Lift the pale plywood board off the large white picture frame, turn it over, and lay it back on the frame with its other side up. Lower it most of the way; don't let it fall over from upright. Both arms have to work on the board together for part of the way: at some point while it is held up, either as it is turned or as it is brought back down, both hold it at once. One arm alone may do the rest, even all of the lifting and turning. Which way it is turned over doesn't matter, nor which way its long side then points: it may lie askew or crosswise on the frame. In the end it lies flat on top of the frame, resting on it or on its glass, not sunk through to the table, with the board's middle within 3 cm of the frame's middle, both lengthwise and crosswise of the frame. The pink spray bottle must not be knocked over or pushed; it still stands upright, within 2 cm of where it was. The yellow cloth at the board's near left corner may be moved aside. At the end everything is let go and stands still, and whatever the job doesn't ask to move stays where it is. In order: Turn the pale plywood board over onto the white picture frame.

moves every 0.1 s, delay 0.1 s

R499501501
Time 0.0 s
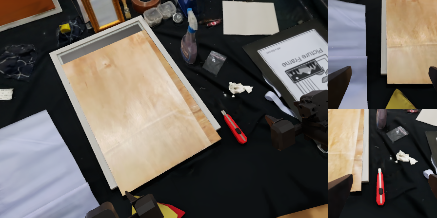C565 R574636312467565568590501543086 L468636257463566565587500549086

R497503502501497498500
R493507504503494495500
R490511507505491493500
R487515509506488491500
R485517509507486489500
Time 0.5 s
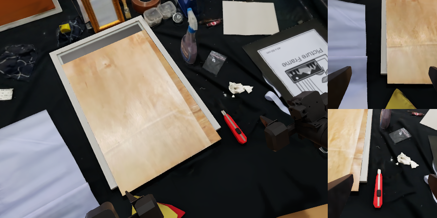C565 R572640314466565568586493551086 L468637257463566565587500549086

R483520509509484487500
R482523509510483486500
R480525509511481486500
R479527508512480485500
R479529505513479484500
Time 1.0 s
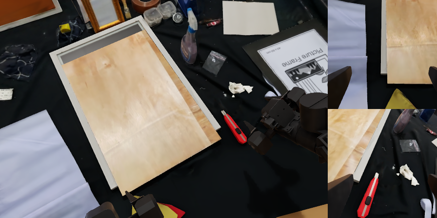C565 R563651319460563566563466570086 L468637257463566565587500549086

R480530503514479483500
R480530501515478483500
R481530499515478483500
R482530497515479484500
R483529494515480485500
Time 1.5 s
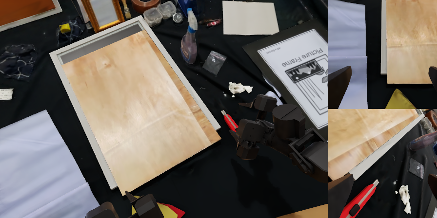C565 R553667319452560564520437575086 L468636257463566565587500549086

R485528493515480485500
R488525492515481486500
R490523491514483487500
R491520491513485488500
R492517491511486490500
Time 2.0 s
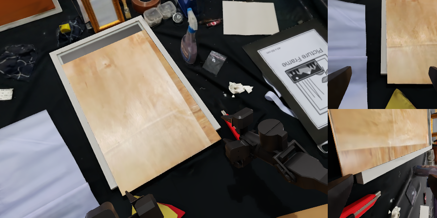C565 R547680315446558561480420557086 L468636257463566565587500549086

R494515492510488492500
R496512493508491493500
R497507494506493495500
R499505496503496497500
R499503499
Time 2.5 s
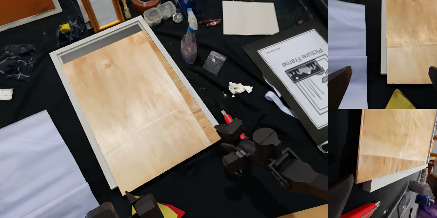C565 R545686312442556559462417542086 L468636257463566565587500549086

R499500500
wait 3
L500501501
L500503504501499498500
L501506508503497496500
L502509513504495494500
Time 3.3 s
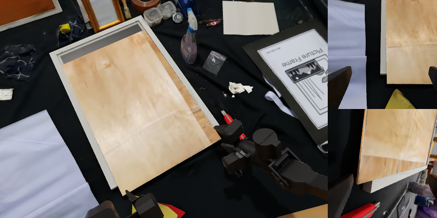C565 R545686312442556559461417540086 L468637257463566565587500549086

L503512517505494493500
L504514521506494491500
L506518523507493489500
L509520524508492488500
L511523526508491487500
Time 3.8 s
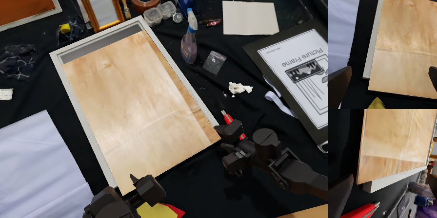C565 R545686312442556559461417540086 L471645267466565568579480558086

L513524526509490486500
L515525526509489485500
L517527525509489483500
L520528524510490483500
L522530521510490483500
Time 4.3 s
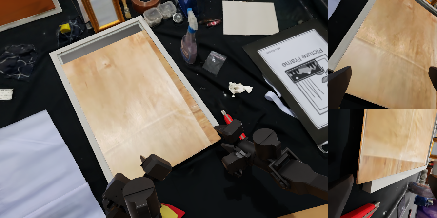C565 R545686312442556559461417540086 L478657279469563571561456566086

L522529519509489482500
L524528517509490482500
L524527514509490482500
L524527511508490483500
L524526509508491483500
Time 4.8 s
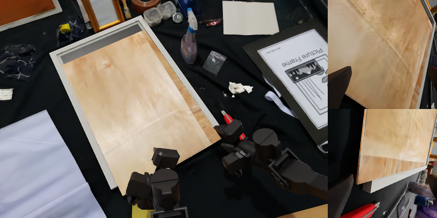C565 R545686312442556559461417540086 L489671287473560575532432566086

L523524507508491483500
L521522505507492484500
L519519503506493486500
L517516501505494488500
L515514500504495490500
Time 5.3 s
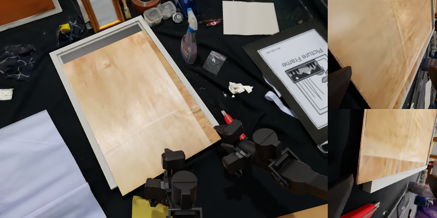C565 R545686312442556559461417540086 L501683290478558578501420560086

L512511500503496492500
L509508499502497494500
L505504499501499496500
L502501500
hold
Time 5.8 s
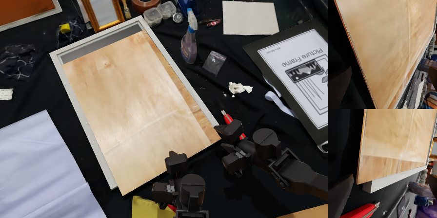C565 R545686312442556559461417540086 L506688290479557580487418555086

hold
hold
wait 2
R500500499500500500490 L500506501
R500501499500500500490 L499512502
R500501499 L499512501
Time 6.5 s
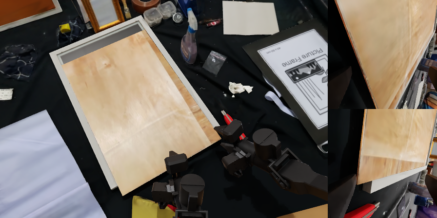C565 R544686311442556558461417540076 L506690290480557580487418555086

R500500498 L498510503
R499500497 L498509504
R499500498 L497505509
L497500513
R500500499 L496500515
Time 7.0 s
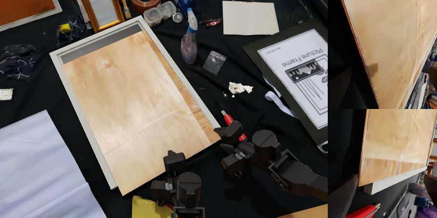C565 R544686310441556558460417540076 L505694293480557580487418555086

L498500509
R500500498501499500500 L498500509
R499499498 L497500512
R500499498 L497500511
L498494505504499501500
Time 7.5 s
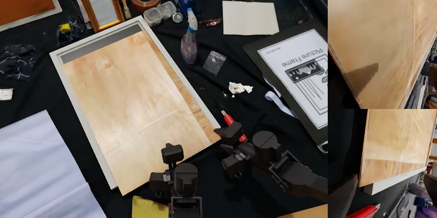C565 R544686310441556558460417539076 L503694299480557580487418555086

L499489501507499501500
R498499501501500501500 L500487498509499501492
R497497502502500503500 L500484498511500501492
R497498502502500503500 L501483497511500502500
R498498502502500502500 L500486498509500502500
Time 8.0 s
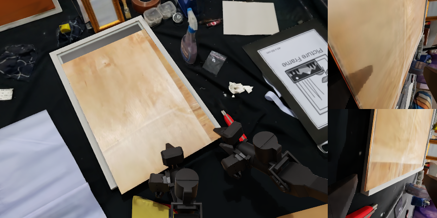C565 R543685310440553560462415538076 L503689299478546586488411544077

R494495506505500507500 L500482497513499502480
R490490509509500512500 L501478495517499503481
R488486511511501514481 L500480495516499502474
R488486512511501515482 L500485497512500502487
R491491508508500510477 L500491499507500501469
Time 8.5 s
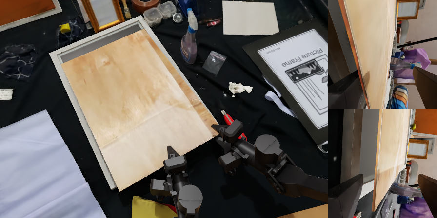C565 R539681315433535566477406526057 L503680297476524594491403522041

R496495504504500505488 L500496500502500500489
R497497502502500503490 L500498501500500500490
R498497503502500503508 L499499501500500500508
R497497503503500504500 L500497501
R497497503503500504500 L501497501
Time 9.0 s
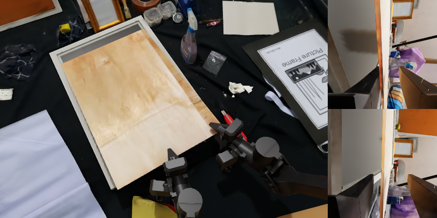C565 R537679317431523568486403519039 L503679297476521595492402519019

R497498502502500503500 L500498500
R498498501
R500500500500500500481 L500499500500500500481
R501501500500500500481 L500498500500500500481
R500501501500500500473 L500499500500500500493
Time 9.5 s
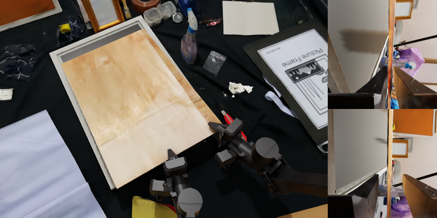C565 R536678318430519569489402517020 L503678297476520595492402519004

R500500500500500500487
R500500500500500500492
hold
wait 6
R499497500499501502498 L499494501499500502498
R499495500497501503498 L497490501497501503498
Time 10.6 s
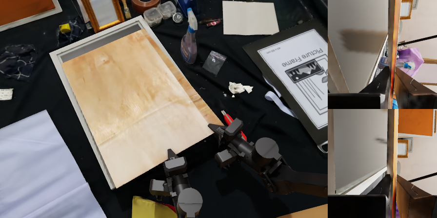C565 R536678318430519569490402517002 L503678297476520595492402519002

R498495500496502505498 L497486502496502505498
R497496500496502507498 L497486502496502507498
R497497499496502508498 L497485502496502508498
R498498499496502506498 L498489501497501506498
R497498499496502506498 L498489502497502506498
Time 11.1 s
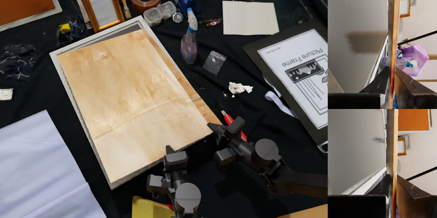C565 R535676318430516570500403523002 L502671298477524594502403525002

R497498499496502507498 L498488502496502507498
R496497499496502508498 L497486503496502508498
R497497500496502508498 L497485503496502508498
R497498500497502505498 L498489502497502506498
R496497499497502505498 L498490502497502505498
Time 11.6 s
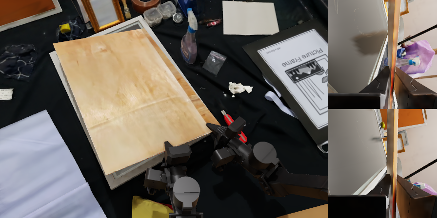C565 R533675317431513572512405528002 L501666300477527594514406530002

R495497499497502506498 L498489503497503506498
R495496499496503507498 L496485504497503507498
R495495499497503508498 L497486504497503507498
R496497499498502506498 L498489503497503506498
R496495498499503506498 L498489502498503507498
